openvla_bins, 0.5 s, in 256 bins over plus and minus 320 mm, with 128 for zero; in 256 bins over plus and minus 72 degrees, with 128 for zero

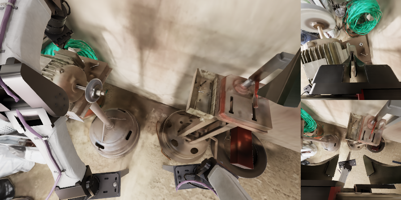R 279 -15 243, 5 -29 96, 99 13 -2, 87. L -367 -224 483, -66 0 75, 50 -75 44, 8. Camera 1552, 4 -47 -88

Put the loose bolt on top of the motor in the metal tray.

128 128 128 128 128 128 255 128 128 126 127 128 127 0
